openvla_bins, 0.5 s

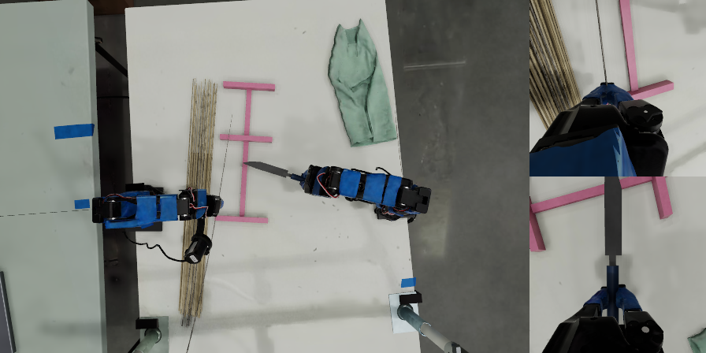R 106 4 732, -23 0 97, 30 -95 7, 15. L -110 69 734, 31 4 95, 93 19 -31, 2. Camera 809, 1 -6 -100

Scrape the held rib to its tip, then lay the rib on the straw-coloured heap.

115 173 125 127 123 90 0 91 95 146 136 108 111 0
